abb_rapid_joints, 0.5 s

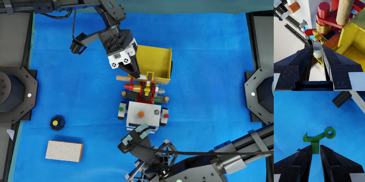R joints 29 29 -6 -13 60 86, -207 -14 50, 11 20 -97, 64 -77 -8, 10. L joints 24 14 9 -55 72 -141, 27 20 169, -68 -39 -62, 70 -8 -71, 11. Camera -136 20 657, 23 -1 -97, 1 -100 1
T_ROB_R: MoveAbsJ [29.0,29.2,-6.0,-13.4,60.0,85.9], vmax, fine, tool0;
T_ROB_R: g_MoveTo 9.7;
T_ROB_L: MoveAbsJ [24.3,14.0,8.6,-54.7,72.3,-140.8], vmax, fine, tool0;
T_ROB_L: g_MoveTo 10.9;

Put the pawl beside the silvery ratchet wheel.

T_ROB_R: MoveAbsJ [27.5,16.9,7.9,-2.0,42.4,91.5], vmax, fine, tool0;
T_ROB_R: g_MoveTo 0.0;
T_ROB_L: MoveAbsJ [24.5,13.8,8.6,-54.5,72.7,-140.8], vmax, fine, tool0;
T_ROB_L: g_MoveTo 0.0;
